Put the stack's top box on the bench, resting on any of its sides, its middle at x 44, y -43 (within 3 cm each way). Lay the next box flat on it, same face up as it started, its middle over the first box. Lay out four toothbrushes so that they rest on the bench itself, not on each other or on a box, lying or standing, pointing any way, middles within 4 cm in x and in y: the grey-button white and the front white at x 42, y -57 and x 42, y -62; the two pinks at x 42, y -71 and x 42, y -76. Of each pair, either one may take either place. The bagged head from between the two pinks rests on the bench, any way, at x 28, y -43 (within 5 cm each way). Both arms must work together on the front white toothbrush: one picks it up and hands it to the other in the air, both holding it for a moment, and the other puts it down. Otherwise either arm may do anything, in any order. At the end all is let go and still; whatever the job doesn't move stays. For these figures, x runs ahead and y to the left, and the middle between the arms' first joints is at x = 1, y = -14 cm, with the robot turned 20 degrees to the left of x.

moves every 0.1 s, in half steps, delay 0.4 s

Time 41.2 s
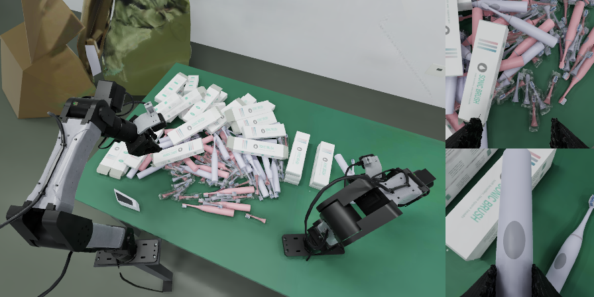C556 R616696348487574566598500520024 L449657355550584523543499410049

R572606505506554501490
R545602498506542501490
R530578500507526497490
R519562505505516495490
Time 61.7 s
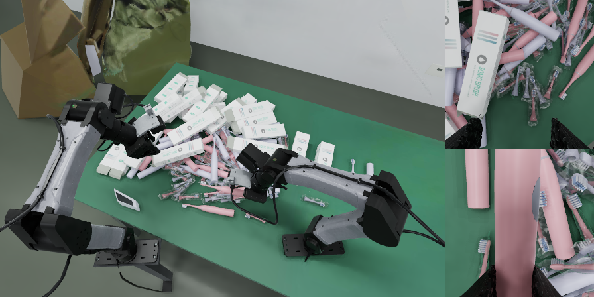C556 R523699334477597507522498598024 L448657354547585524545500411050

R662492499492540497490
R654494494494536499490
R649494492496534501490
R645494491498532502490
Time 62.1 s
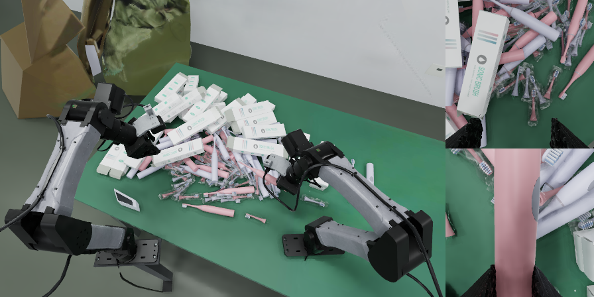C556 R553693340483597514555497583024 L448657354547585524545500411050

R645494493500532502490
R648490495504532501490
R652490498506534499490
R658494497508536497490
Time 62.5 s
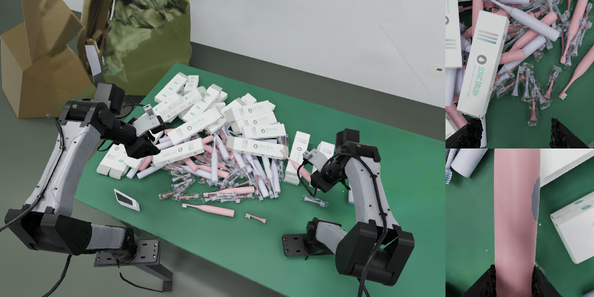C556 R582694341489598516580499560024 L448657354547585524545500411050

R662496496509538495490
R667498494509542493490
R669498492509544491490
R669508490507548491490
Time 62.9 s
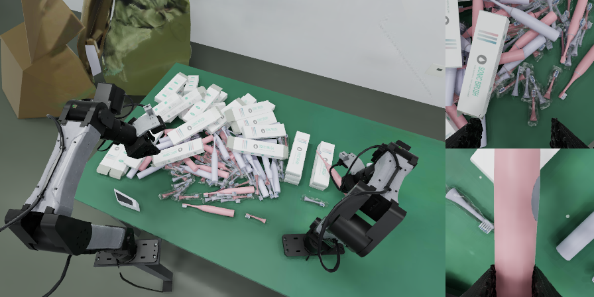C556 R608696337491598515593503535024 L448657354547585524545500411050

R667516490507554493490
R638550494505558495490
R610578496505560495490
R566586502505550495490
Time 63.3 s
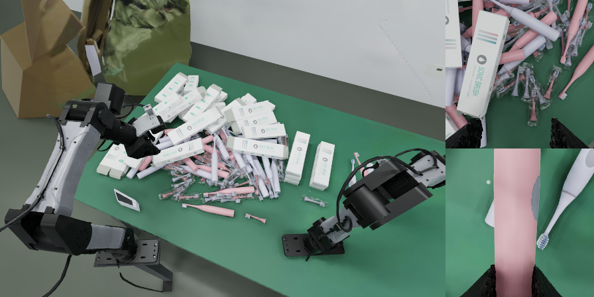C556 R634699332496598518599502510024 L448657354547585524545500411050

R542584504503538494490
R526570504503526496490
R523558505501516494490
R521534505501510494490
